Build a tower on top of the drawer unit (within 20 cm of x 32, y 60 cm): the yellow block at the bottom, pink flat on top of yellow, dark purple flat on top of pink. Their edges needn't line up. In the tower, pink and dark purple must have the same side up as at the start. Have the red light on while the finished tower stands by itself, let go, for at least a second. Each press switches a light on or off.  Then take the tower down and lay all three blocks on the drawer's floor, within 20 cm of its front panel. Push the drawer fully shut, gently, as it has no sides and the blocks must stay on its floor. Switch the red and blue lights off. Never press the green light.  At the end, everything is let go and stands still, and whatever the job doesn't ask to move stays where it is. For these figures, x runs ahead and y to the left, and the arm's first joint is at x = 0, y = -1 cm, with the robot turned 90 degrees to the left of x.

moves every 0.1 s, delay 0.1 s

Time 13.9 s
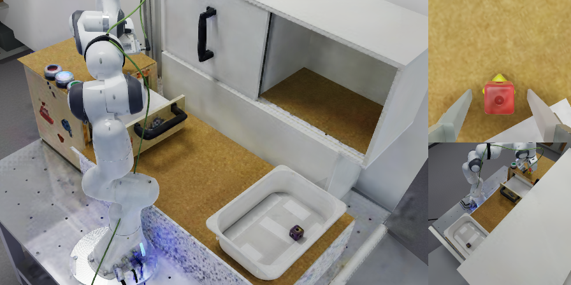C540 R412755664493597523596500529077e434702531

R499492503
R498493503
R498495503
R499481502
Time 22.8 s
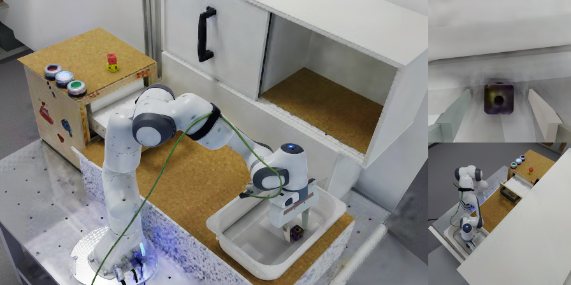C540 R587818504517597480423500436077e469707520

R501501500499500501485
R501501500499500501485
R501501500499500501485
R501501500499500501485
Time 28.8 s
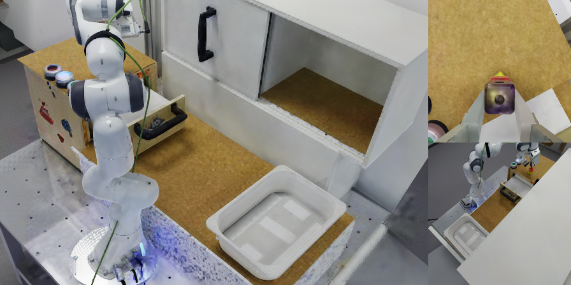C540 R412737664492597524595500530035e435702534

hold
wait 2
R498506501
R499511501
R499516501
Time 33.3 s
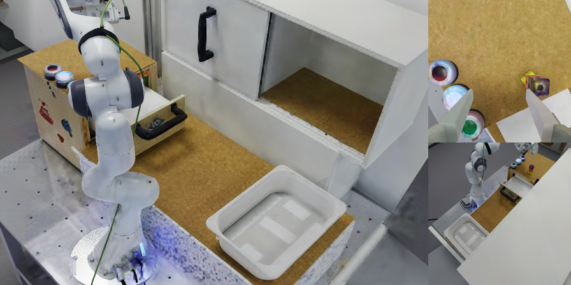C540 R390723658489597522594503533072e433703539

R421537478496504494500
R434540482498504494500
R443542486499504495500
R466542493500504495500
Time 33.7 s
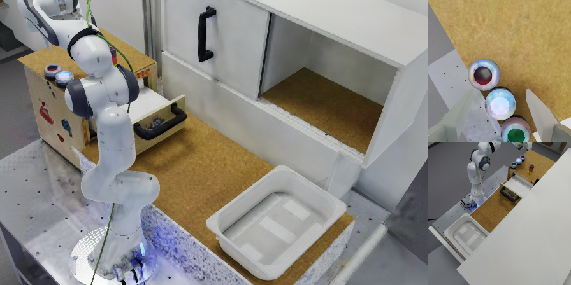C540 R363734650490598515594504533072e429705542

R485541499501504495500
R500528503503504495500
R506515504503504496500
R508504503504504496500
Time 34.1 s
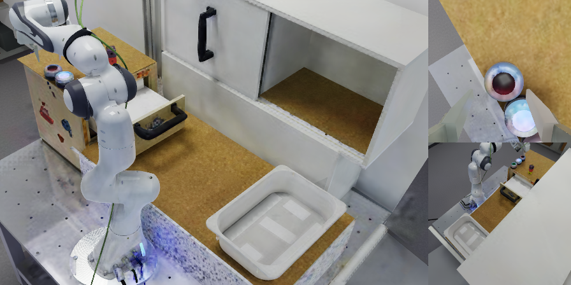C540 R355745649491599513594505533072e427705544

R509499502504504496500
R509498501504504496500
R510498501503504495500
R509498500503504496500
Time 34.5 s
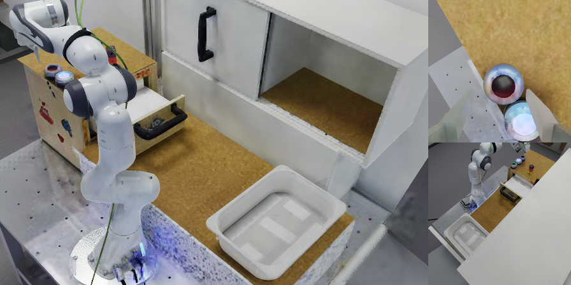C540 R355746649491599514595504532072e427705543

R506499499502502497500
R503500498
R502500498
hold
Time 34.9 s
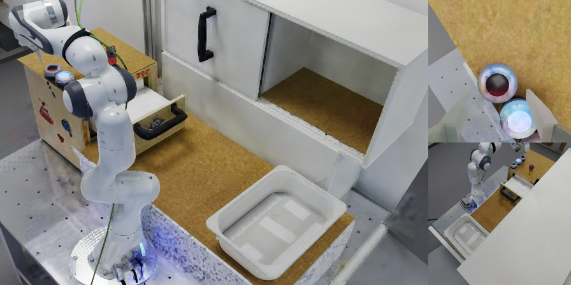C540 R357746649495599516595500530072e427705542

hold
hold
R498501501
R498500501
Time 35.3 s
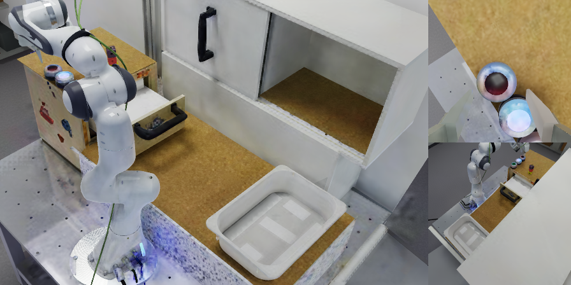C540 R357746649495599516595500530072e427705542

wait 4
R499503501500500500492
R499505501500500500492
R499508501500500500485
R499511501500500500485
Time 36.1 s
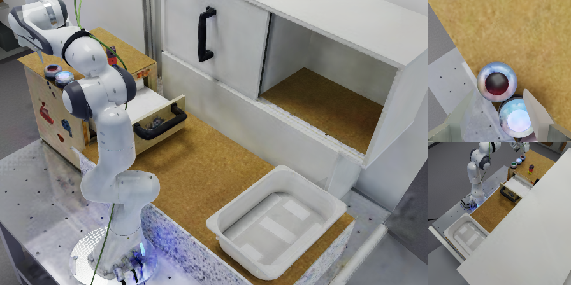C540 R357746649495599516595500530062e427705541

R499512501500500500485
R499512501500500500485
R500511501500500500485
R500511500500500501485
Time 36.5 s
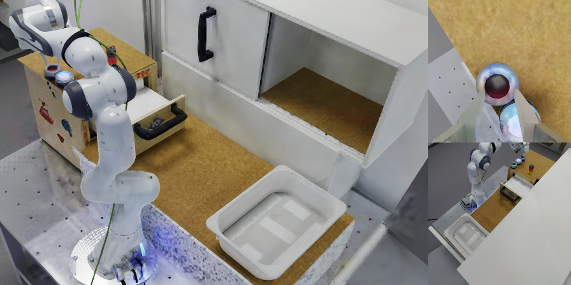C540 R357749649495599516595500530038e427705542

R500511500500500501485
R500511499500500501485
R500511498500500501486
R500511498500500501489
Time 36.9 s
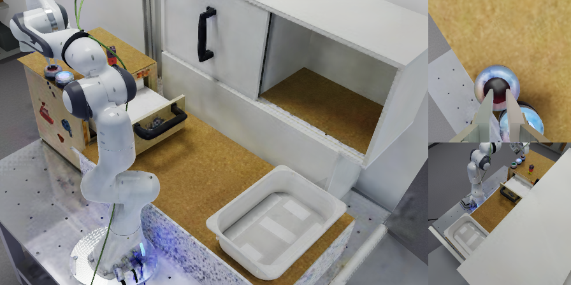C540 R357753650495599516595500530014e427705541

R501511497500500501492
R502513496
R502513496
R502513495
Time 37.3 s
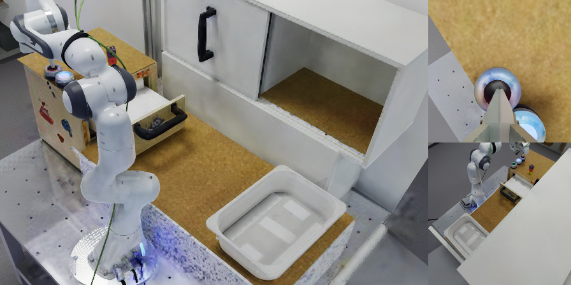C540 R356753651495598517595500530000e427704541

R502513495
R502513495
R502513495
R502513495
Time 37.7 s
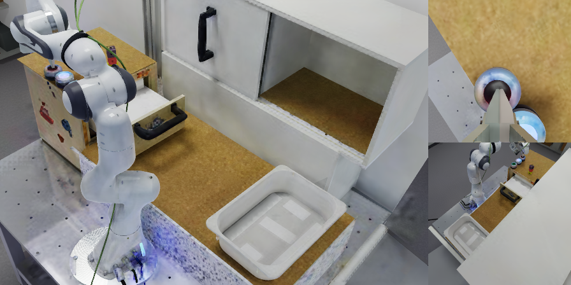C540 R356753651495598518595499530000e427704541

R502512495
R502511495
R502510495
R502509495
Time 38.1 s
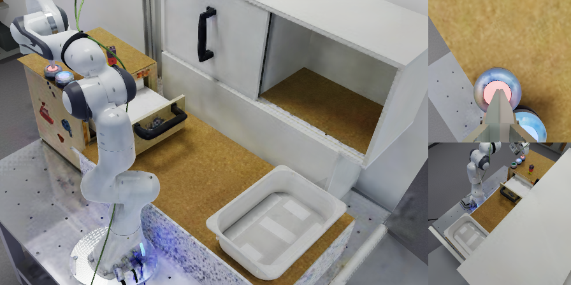C540 R356754651495598518595499530000e427704540

R502509495
R502509495
R502509495
R502509495
R502509495
R502509495
R502509495
R502509495
R502493495
R502476495
R502463495
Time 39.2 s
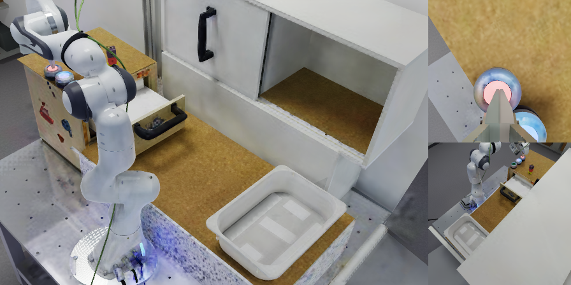C540 R356754650495598518595499530000e427704540

R501451496
R500459498
R498473499
R497487501
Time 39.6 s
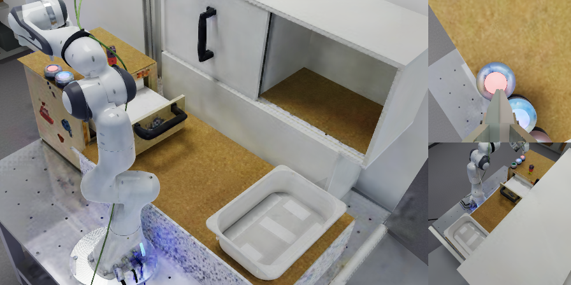C540 R358744649495598518595499530000e427704541

R497495502
R497497502
R497496502
R497495502
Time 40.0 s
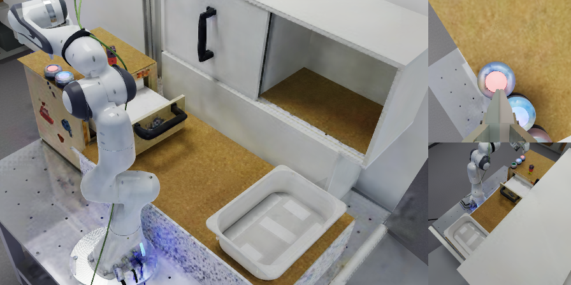C540 R357743649495598517595500530000e427705541

R498495501
R498496500
R499498499
hold
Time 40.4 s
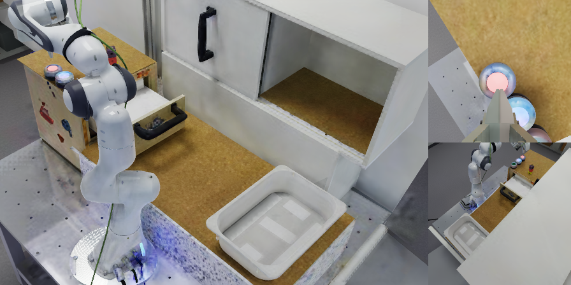C540 R357741650494599516595501530000e427705544

hold
hold
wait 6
R515497504501501500540
R528492507501501500540
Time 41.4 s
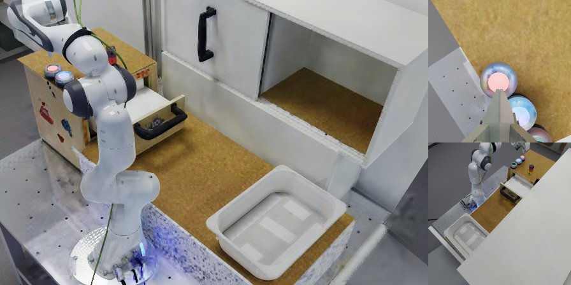C540 R357741650494599516595501530007e427705544

R549484513502501500540
R565477516503499500540
R577473517504498501533
R580471515503497502516
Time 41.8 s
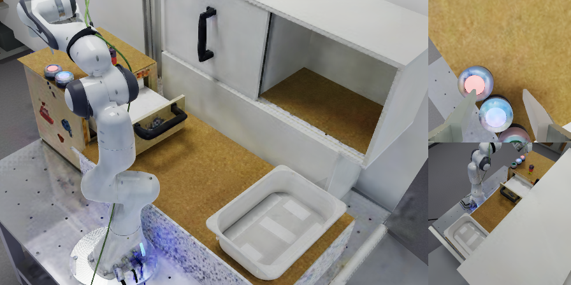C540 R370738655496598519596498528070e429705543

R578474513503497504500
R575478512502497504500
R565485510502497504500
R557491508502497505500
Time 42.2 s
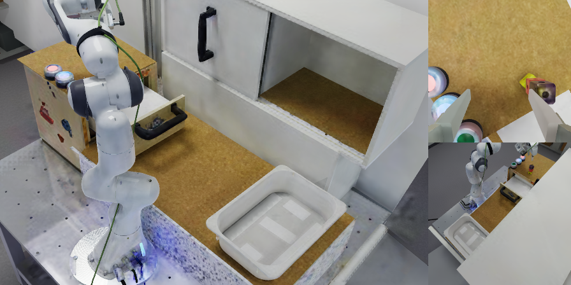C540 R396730662497597523596496527079e433703539

R543495506501497505500
R533498504501497505500
R518498501502497504500
R505498498502496504500
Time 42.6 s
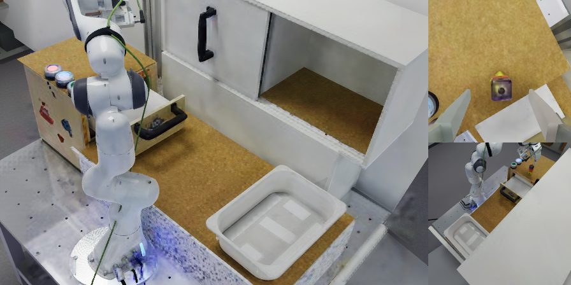C540 R411729665497597523596497527079e435703539

R498498496502496504500
R495497496502496504500
R495497496502497504500
R495497497502497505500
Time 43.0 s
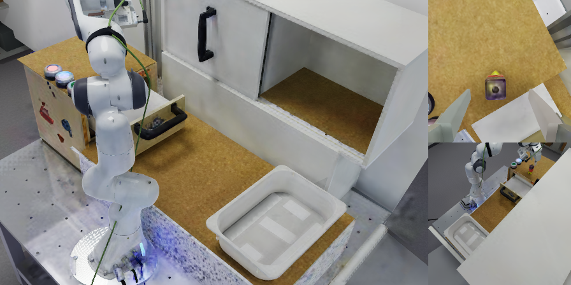C540 R413729665497597523596497527079e435703538

R498498497501497504500
R501499498501498502500
hold
hold
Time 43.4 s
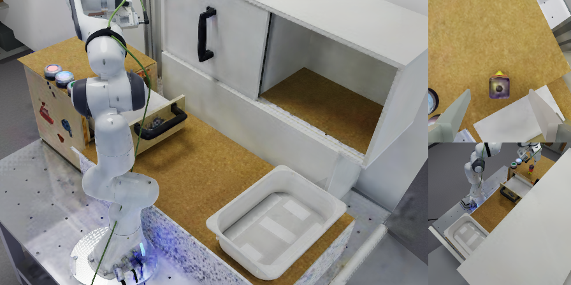C540 R412728664493597524596499530079e435703537

hold
hold
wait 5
R499513501
R499526501
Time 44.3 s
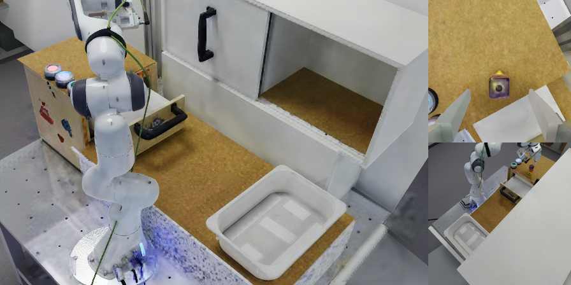C540 R412728664493597525595500530079e435702536

R499537501
R500541498
R501536495
R502528493
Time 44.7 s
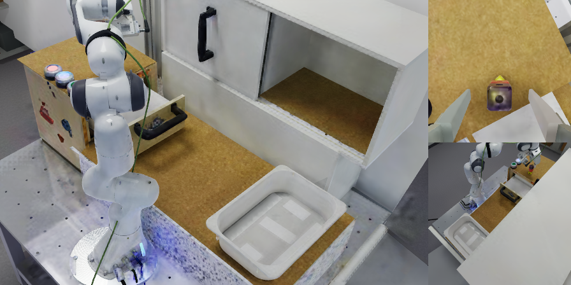C540 R411738666492597524595500530079e435702535

R503516492
R502506493
R502500494
R501498495
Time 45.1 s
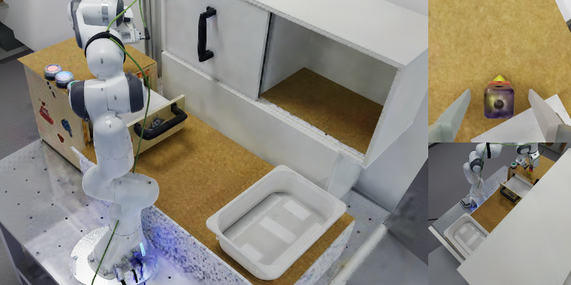C540 R411744665493597524596500530079e435702533

R501498496
R501499497
R501500498
hold
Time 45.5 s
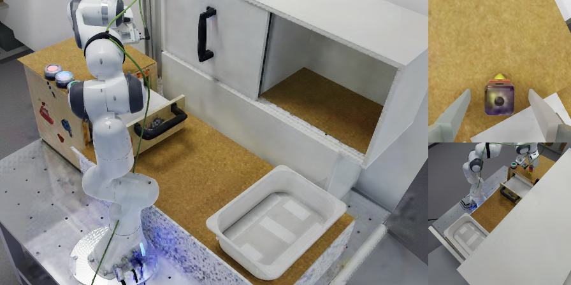C540 R412744665493597524595500530079e434702532

hold
hold
hold
hold
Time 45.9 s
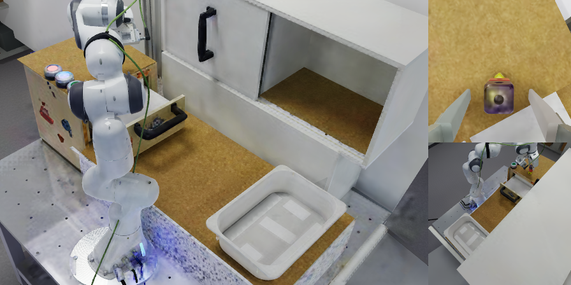C540 R412744664493597524595500530079e434702532

R499500500500500500492
R499500500500500500492
R499500500500500500485
R499500500500500500485
R499500500500500500485
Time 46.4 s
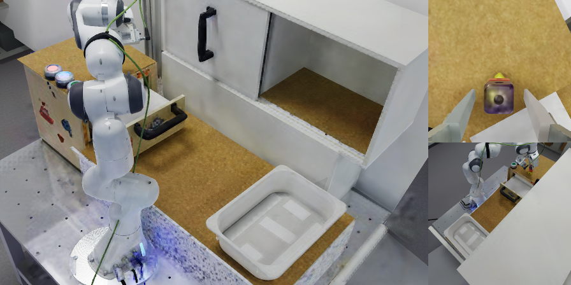C540 R412744664493597524595500530063e434702532

R499500500500500500485
R499500500500500500485
R499500500500500500485
R499500500500500500485
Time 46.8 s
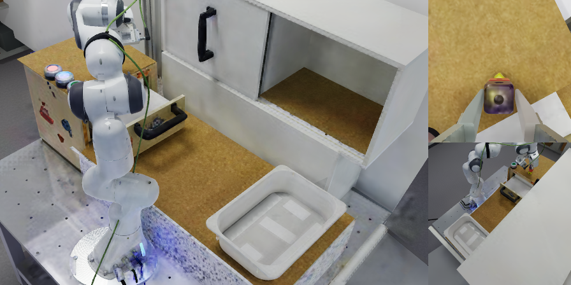C540 R412744664493597525595500530039e434702532

R499500500500500500485
R499500500500500500485
R499500500500500500492
R499500500500500500492
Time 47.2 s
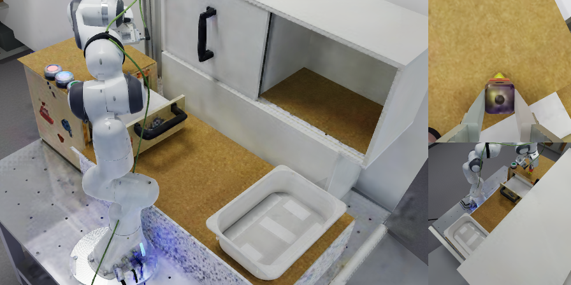C540 R412744664493597525595500530035e434702532

R500485498500500500492
R501470495
R508468472
R515471448
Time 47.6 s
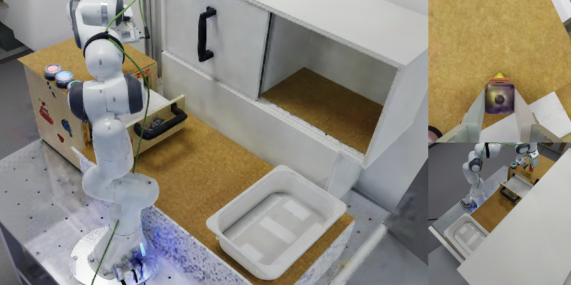C540 R412741664493596526595499530035e434702530

R522496429
R526519418
R527546417
R526562421
